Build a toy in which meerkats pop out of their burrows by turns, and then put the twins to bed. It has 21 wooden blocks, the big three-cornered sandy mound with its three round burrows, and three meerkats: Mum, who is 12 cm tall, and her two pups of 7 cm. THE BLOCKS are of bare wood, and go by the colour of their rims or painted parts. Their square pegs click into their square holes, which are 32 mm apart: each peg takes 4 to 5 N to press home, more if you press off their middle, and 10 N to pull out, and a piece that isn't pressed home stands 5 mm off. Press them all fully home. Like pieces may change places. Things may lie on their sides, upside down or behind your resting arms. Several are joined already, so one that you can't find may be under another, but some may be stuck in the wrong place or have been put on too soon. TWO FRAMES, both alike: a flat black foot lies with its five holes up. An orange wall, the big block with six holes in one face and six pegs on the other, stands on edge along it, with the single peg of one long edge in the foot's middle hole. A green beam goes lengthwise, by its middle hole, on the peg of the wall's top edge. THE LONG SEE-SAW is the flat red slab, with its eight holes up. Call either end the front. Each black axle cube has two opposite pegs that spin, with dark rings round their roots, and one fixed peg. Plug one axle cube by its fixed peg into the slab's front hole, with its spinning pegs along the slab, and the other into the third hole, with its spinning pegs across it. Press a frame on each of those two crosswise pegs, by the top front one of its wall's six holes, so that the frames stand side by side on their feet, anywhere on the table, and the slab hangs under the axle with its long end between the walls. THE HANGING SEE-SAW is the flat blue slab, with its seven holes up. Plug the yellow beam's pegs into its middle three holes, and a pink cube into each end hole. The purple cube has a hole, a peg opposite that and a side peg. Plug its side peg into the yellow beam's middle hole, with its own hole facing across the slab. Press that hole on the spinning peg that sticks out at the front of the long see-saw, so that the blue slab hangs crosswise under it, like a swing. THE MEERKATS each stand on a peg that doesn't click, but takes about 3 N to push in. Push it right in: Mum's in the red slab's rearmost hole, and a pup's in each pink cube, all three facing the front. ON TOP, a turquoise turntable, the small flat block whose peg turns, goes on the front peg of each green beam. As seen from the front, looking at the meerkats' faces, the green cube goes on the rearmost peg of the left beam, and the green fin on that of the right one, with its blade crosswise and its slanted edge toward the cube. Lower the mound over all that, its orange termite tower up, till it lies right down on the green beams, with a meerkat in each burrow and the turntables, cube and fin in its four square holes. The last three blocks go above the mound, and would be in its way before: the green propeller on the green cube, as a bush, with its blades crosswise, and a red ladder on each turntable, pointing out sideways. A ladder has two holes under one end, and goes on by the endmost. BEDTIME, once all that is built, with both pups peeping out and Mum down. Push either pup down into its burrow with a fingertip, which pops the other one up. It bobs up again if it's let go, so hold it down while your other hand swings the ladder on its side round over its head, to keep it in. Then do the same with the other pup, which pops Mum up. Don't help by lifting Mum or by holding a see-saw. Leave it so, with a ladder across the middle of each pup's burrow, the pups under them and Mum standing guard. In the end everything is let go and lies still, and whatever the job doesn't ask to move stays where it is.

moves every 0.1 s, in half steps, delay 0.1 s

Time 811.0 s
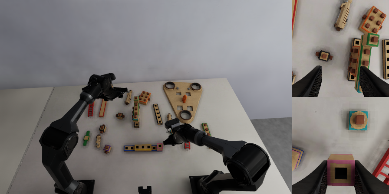C553 R538708333493597525593498536031 L457668379512593536598482513050

R438434522500472500490 L462568450473506490500
R456454513498480499490 L476548465482504494500
R453460508497478498490 L479546460481504492500
R446462503495474496490 L475548453481502489500
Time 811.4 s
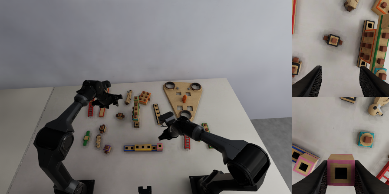C553 R530698337490596525588497547031 L451677372517596522597480513050

R434452507497468498490 L472556443476504485500
R430448504498466499490 L471558437476502482500
R430448501496466499490 L473556434476500478500
R434452497496466499490 L479552433478500479500
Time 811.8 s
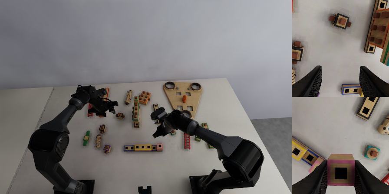C553 R521690340487596524580496560031 L447685362525596509595473515050

R431458490496464499490 L483548431480498476500
R429464486496462499490 L485546428480496473500
R436472486496466499490 L489540436484494474500
R431484483496464499490 L493536434485492472500
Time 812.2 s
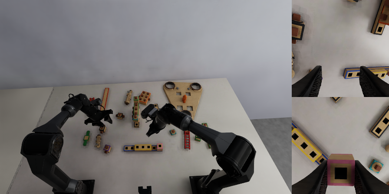C553 R510683340483596520567496574031 L443692350538592498590463521050

R424492480496460499490 L498536427486488468500
R437496482497468500490 L499528440489490475500
R435510478497466500490 L502524442490488473500
R429522476497462500490 L506522440492484470500
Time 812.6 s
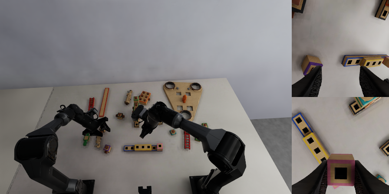C553 R500682339480597516552497585031 L442696340553585495582451529050

R436520479497468500490 L507518449493486475500
R432526478498468503490 L509516453495484477500
R426532479499466504490 L509514453496482475500
R426534479501468506490 L511512454496482475500
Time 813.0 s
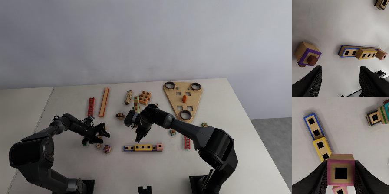C553 R492687336479597510536498593031 L443699332565576497571441537050

R424538475501466506490 L512510457498480476500
R424540472500466507490 L515508459499478477500
R428538473500466507490 L514508463500480480500
R434538472501470506490 L511506471499484484500
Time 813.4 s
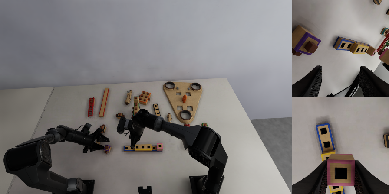C553 R483694333478597506521499598031 L444699325573568504560433544050

R443534474501474506490 L509504477498486489500
R450530477501478506490 L508504481499490492500
R457524481501482506490 L507504483499492492500
R462518485501484506490 L508504486497494493500
